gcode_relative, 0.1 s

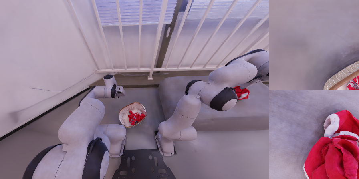R 264 -815 523, 1 -7 -100, 29 -95 7, 39. L 329 243 323, 1 0 -100, -2 -100 0, 37. Camera -107 52 978, 63 0 -78, -2 -100 -1

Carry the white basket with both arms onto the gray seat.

T1 G91 G1 X0.1 Y10.5 Z-1.1 A0.0 B-0.2 C0.1 S39.4
T2 G91 G1 X0.0 Y0.0 Z0.0 A0.0 B0.0 C0.0 S38.4
